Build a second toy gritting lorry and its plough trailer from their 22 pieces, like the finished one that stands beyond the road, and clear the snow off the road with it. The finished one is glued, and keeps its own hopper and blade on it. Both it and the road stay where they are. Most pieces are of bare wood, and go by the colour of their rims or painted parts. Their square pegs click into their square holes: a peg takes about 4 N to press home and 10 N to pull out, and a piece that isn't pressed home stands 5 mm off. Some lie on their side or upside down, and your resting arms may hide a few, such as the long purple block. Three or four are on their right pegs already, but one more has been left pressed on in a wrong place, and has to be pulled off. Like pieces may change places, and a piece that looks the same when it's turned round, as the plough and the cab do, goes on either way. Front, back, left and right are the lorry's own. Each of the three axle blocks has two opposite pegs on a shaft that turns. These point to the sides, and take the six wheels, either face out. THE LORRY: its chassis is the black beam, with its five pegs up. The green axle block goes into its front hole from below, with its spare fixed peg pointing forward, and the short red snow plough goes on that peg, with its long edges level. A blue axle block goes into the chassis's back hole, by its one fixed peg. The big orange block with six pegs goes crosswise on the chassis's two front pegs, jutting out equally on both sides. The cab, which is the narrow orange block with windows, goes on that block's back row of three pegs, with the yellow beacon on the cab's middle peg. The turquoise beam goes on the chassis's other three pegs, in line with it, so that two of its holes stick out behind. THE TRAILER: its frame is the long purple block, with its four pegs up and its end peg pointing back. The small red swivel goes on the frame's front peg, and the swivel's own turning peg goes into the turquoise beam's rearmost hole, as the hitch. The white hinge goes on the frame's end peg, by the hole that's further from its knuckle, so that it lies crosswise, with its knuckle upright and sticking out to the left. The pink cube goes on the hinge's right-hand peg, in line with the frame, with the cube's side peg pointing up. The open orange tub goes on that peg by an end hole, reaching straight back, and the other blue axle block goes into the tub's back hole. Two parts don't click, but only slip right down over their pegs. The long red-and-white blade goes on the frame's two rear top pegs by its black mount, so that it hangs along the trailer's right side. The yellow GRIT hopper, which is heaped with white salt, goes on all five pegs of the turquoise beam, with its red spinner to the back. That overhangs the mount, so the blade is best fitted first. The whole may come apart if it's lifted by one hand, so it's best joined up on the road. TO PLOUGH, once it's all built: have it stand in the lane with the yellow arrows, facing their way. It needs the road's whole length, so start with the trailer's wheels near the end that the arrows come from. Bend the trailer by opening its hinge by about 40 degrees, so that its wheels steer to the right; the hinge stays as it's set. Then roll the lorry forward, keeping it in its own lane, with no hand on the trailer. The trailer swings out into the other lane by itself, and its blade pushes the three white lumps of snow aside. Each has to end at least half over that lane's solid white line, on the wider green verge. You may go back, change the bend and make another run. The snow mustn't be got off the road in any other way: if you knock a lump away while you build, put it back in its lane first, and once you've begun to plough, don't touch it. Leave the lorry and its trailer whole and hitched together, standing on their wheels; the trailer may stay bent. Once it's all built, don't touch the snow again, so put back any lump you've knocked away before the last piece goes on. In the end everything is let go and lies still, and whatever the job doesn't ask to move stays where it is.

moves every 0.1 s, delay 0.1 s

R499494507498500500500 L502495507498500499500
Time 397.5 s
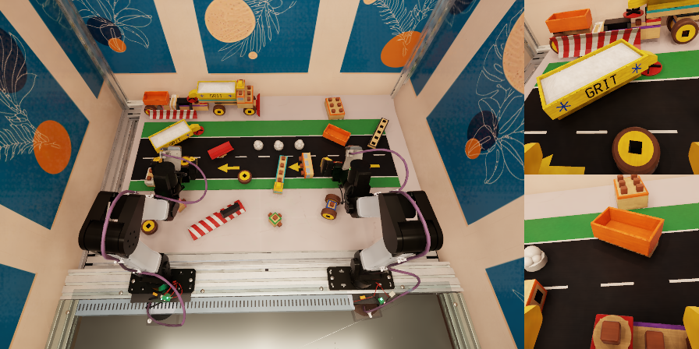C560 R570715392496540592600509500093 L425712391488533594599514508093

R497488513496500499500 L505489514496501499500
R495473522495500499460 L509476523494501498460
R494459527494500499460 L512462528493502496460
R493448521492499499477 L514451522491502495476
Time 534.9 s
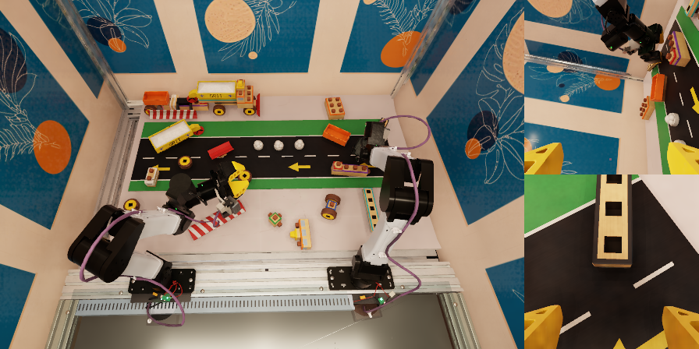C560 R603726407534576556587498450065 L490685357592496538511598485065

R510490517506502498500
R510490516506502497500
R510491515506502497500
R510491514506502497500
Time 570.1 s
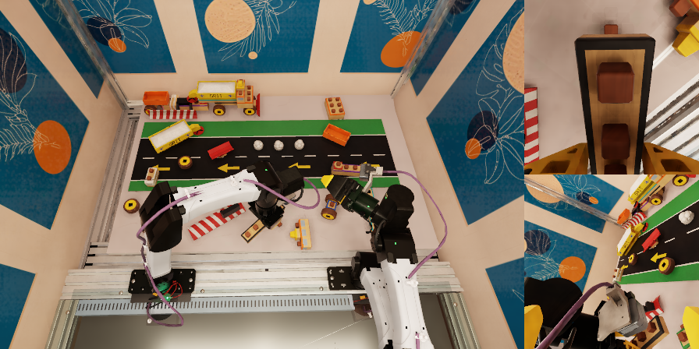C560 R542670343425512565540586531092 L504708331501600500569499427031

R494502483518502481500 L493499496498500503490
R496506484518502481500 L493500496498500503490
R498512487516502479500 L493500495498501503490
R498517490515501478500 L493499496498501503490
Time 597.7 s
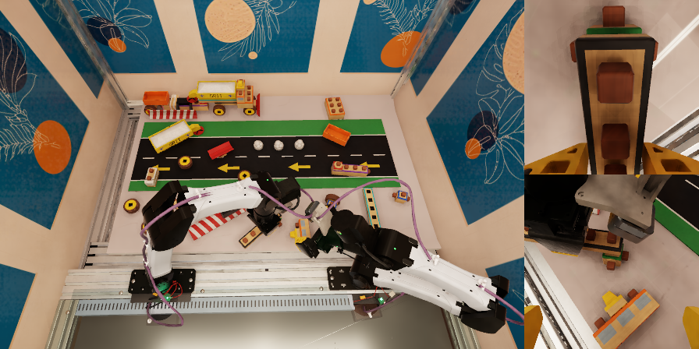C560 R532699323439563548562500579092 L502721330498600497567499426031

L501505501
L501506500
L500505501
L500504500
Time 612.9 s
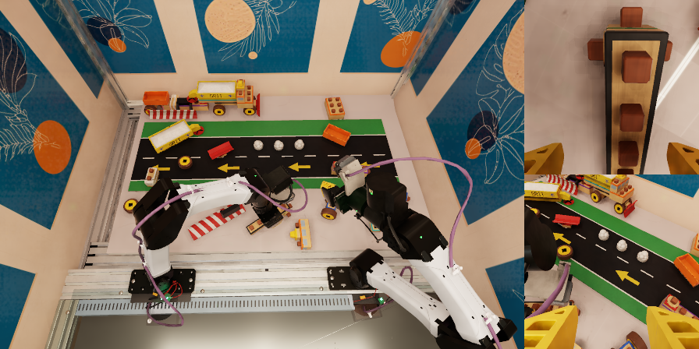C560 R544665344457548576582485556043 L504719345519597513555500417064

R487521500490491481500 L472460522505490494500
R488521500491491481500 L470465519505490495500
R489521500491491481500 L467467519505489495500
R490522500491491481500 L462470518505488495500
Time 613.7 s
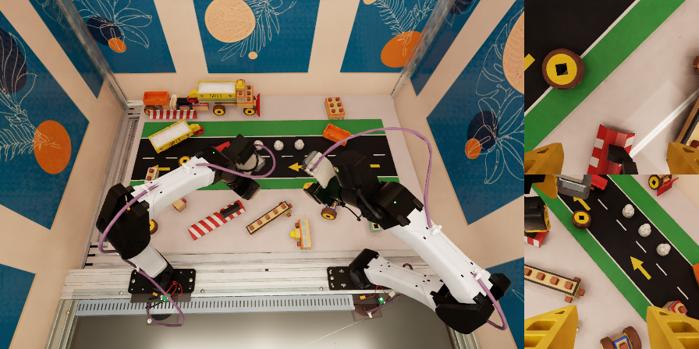C560 R533671347458568560561473574043 L485705362523593527575500434064

R491524497492490480500 L459486513503487498500
R491522496493490480500 L460489513503487498500
R491523495493490480500 L459493511502487499500
R492524495492490480500 L460495511502487499500
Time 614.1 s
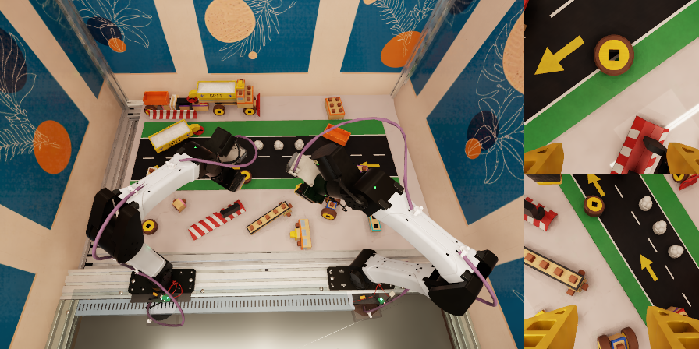C560 R527674348462577552548469582043 L471706368519594530585500447064

R492525494492490480500 L461498510501487499500
R493525494492490480500 L461501509501487500500
R493526492493489480500 L463502509501488500500
R493527491493488479500 L464505507500488500500
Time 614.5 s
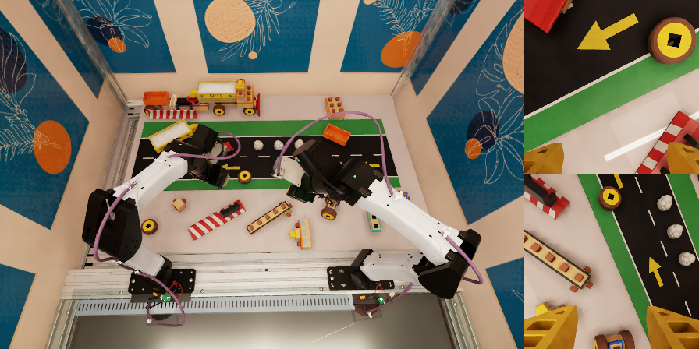C560 R520678348466583544535468588043 L458709371512595529592500460064

R493529491492488478500 L464508506499488500500
R495527491493489479500 L469509504498489501500
R494530490492487477500 L470513502497490501500
R493532488492485475500 L470517501495490501500
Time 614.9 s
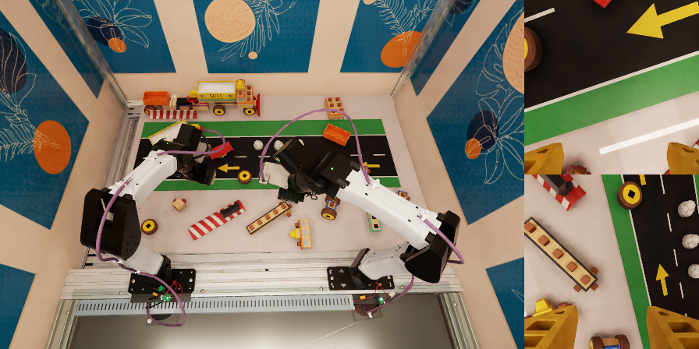C560 R514683347472589536519468593043 L446712373508596528596501472064

R490535486491483473500 L470520498494490501500
R491538484491482472500 L474519497494491501500
R494539483491482472500 L482513497496494501500
R496538482491482472500 L487510498497495500500
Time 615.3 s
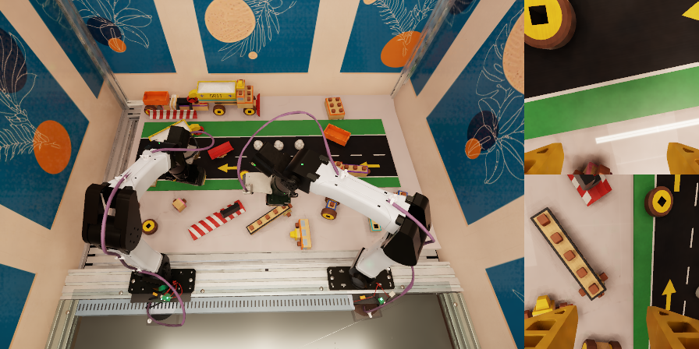C560 R506691345482595527497472596043 L437719373503598522598501483064

R497538481491481471500 L491506498499497500500
R498539479491481471500 L494504498
R501540478491480470500 L497502498499499500500
R504540477491480470500 L498501499
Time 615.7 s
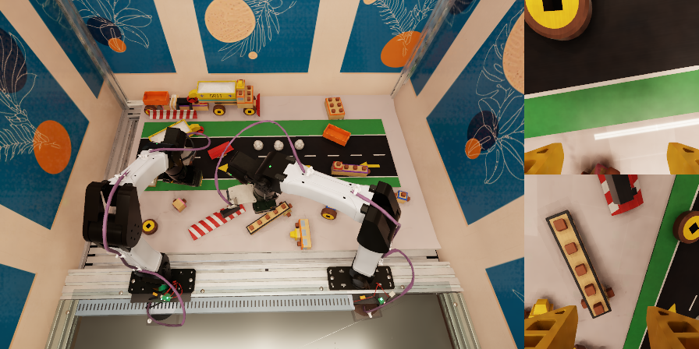C560 R497700342494598520474479594043 L435720372503598521599501485064

R507539477492481470500 L498501499
R511537478492483472500 L498500499
R516530481493487475500
R521527486495491478500
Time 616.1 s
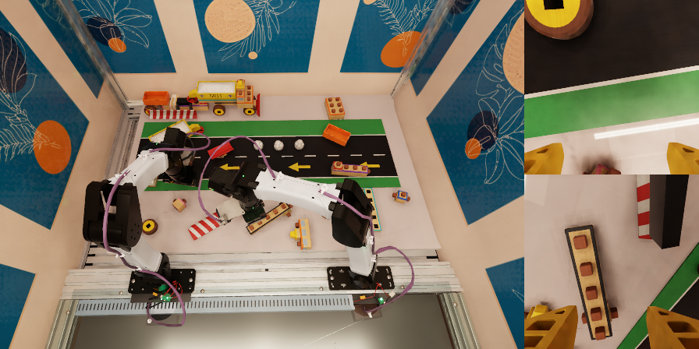C560 R492709338505599515456489589043 L435721372503598520599501485064

R524524489496493481500
R524524490496495482500
R524526490496495482500
R525528490496496483500
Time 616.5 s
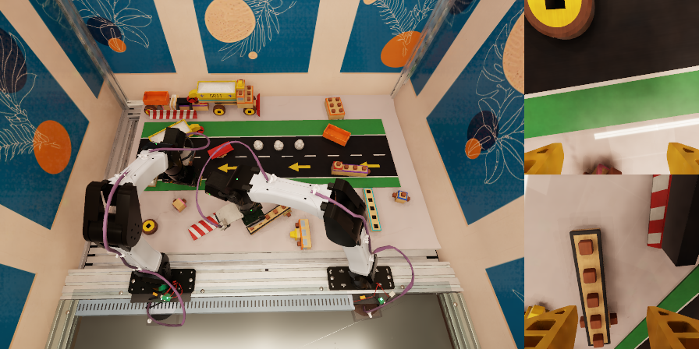C560 R492711338508599514452491587043 L434721372502598520599501485064

R525528490496497483500
R525527491497498485500
R523525492497498485500
R524524492497498485500
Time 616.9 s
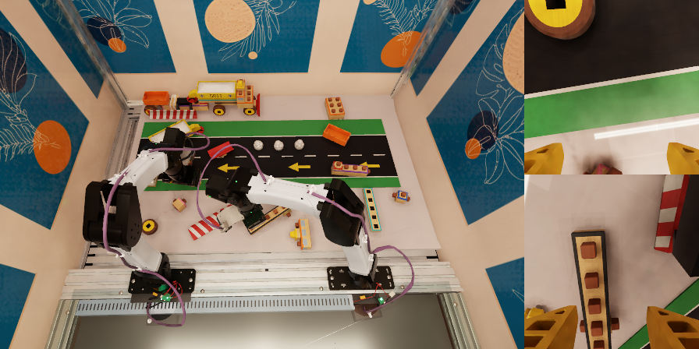C560 R493715337510599514451493587043 L434721372502598520599501485064

R523521493497499486500
R524521492497499486500
R524520492497499485500
R524519492497499485500
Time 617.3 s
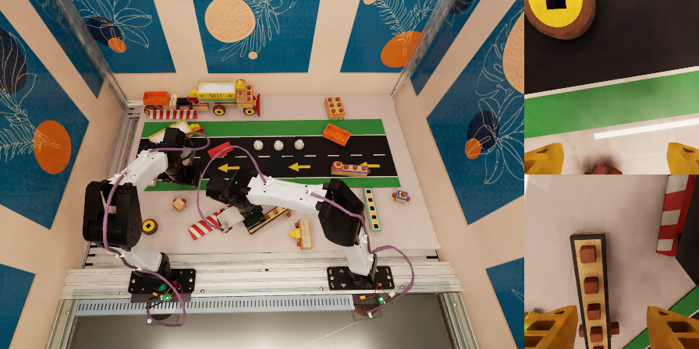C560 R493716338509599514450492587043 L434721372502598520599501485064

R524518492497499486500
R524518492497499486500
R524518492497499485500
R524517492497499485500
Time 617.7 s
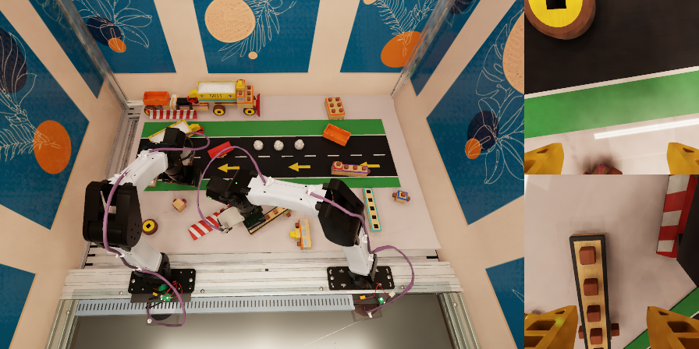C560 R493716338509599514450492586043 L434721372502598520599501485064

R524516492497499485500
R524517492497499485500
R524516492497499485500
R524517492497499485500
R524517492497499485500
R524517492497499485500
R524517492497499485500
R524516492497499485500
R523514491497499486500
R521508491497499489500
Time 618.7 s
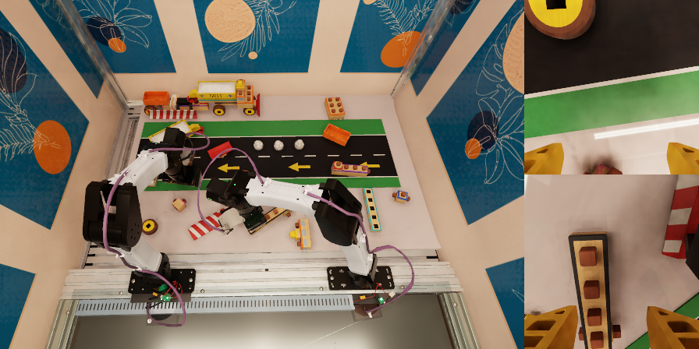C560 R494719338514598514450495586043 L434721372502598520599501485064

R518504492497499491500
R517503492497499491500
R516502492498499492500
R516502492498499492500
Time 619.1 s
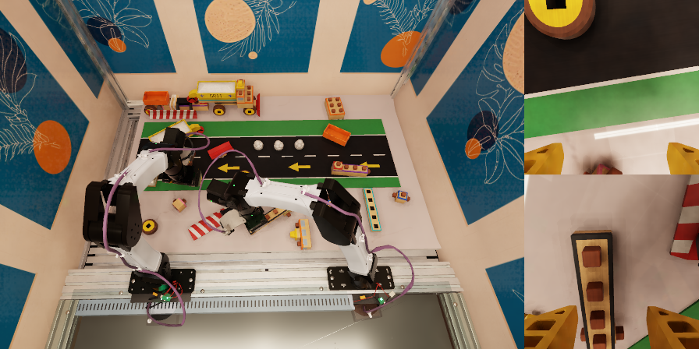C560 R495720338515598514450495586043 L434721372502598520599501485064

R516502492497499492500
R516502492497499492500
R515502492497499492500
R515502492497499492500
R515502492497499492500
R516502492497499492500
R516502492497499492500
R514502493498500493500
R513502493498500493500
R513502493498500493500
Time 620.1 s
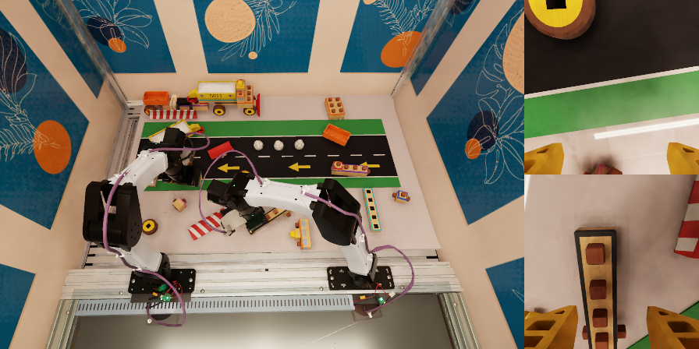C560 R496720337516598513449497586043 L434721372502598520599501485064

R514505495499500493500
R514509496500500492500
R514510497500500493500
R512510497500500494500
R510511498500500495500
R508512499500500496500
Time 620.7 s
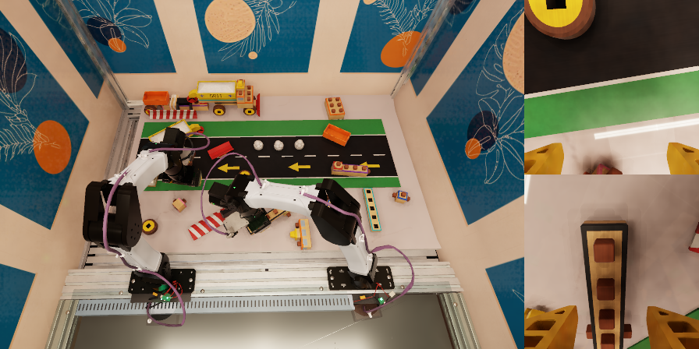C560 R498722337520597514449498586043 L434721372502598520599501485064

R507514500500500497500
R507514500
R506512500
R505511501
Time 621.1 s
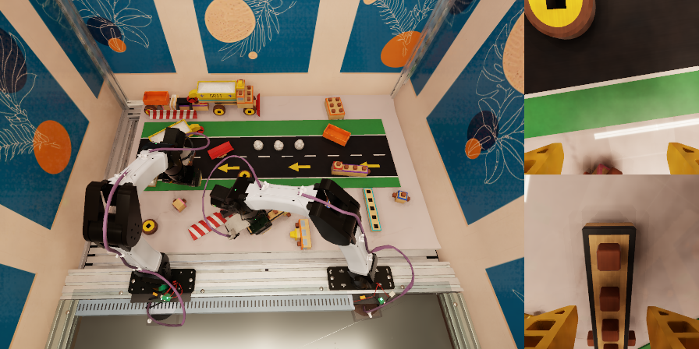C560 R499725337521597514449499586043 L434721372502598520599501485064

R506511502
R506510501
R507510501499500497500
R507510501
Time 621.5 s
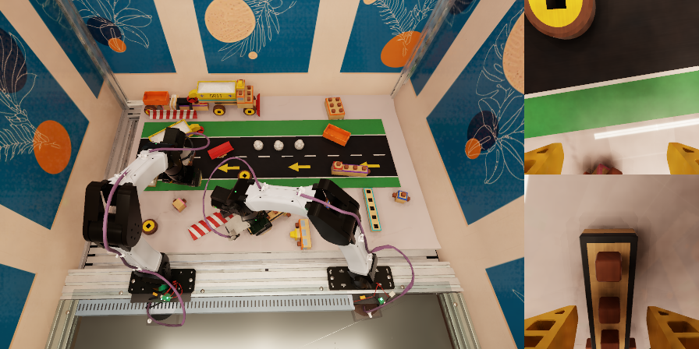C560 R499727337520597514449498586043 L434721372502598520599501485064

R507509500
R507507500500501497500
R506505500
R507505500500501497500
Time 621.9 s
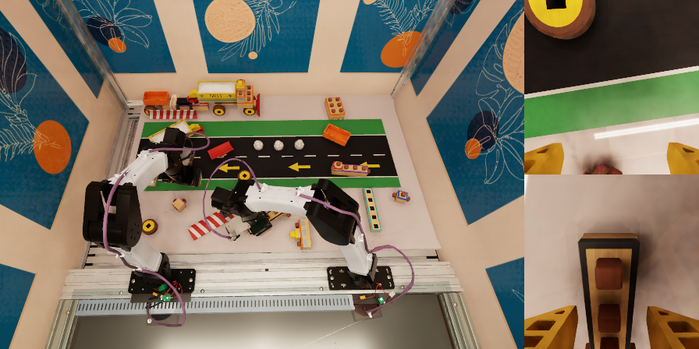C560 R499728337520597514448498586043 L434721372502598520599501485064

R507505500499501497500
R507505500499501497500
R507504500499501497500
R507504500499501497500
R507504500499501497500
R507504500499501497500
R507504500499501497500
R507504500499501497500
R506503500
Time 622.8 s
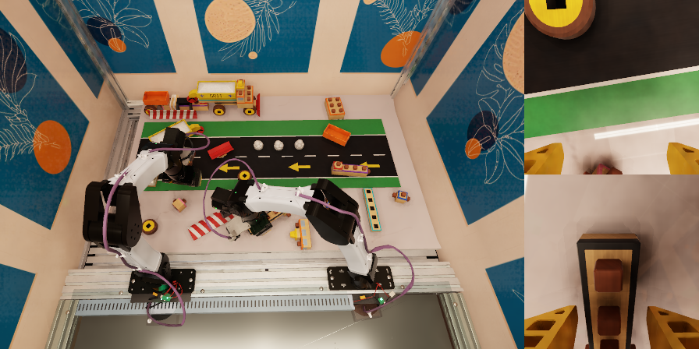C560 R499728337521597514449499586043 L434721372502598520599501485064

R504501499
R502500499
R502499499
R502499499
R502499499
R502499499
R502499499
R502499499
R502499499
R502499499
R502499499
R502499499
R502499499500500499460
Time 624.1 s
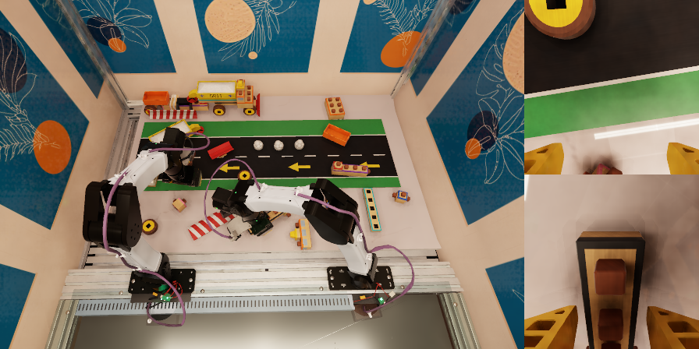C560 R500729337522597513449500586043 L434721372502598520599501485064

R501499499500500499460
R501499499500500500470
R501499499500500500470
R501499499500500500470
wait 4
R500490500 L494497495
R501480500 L487494491500500501500
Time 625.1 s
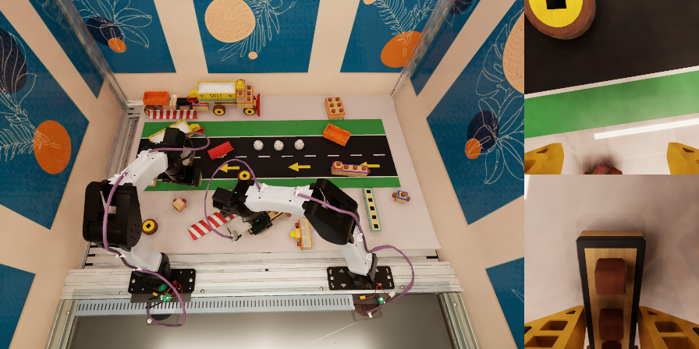C560 R500729337522597513449500586031 L434721372502598521599501486064

R505470506500503501490 L477490483500501502521
R506460513501507504490 L470488477499502503521
R501463515502507506490 L478492480497503503511
R505463520504510508490 L480495477496504503500
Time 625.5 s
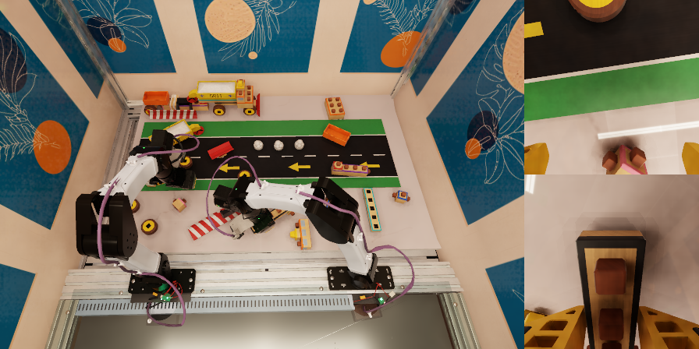C560 R504725339526596511452503588031 L425716368500597523599503488084

R509465522504513510490 L479497472494505503500
R511465524504515511490 L475497468494505503500
R514466527505517512490 L475497464493505502500
R515468525505517511490 L477500461492506502500
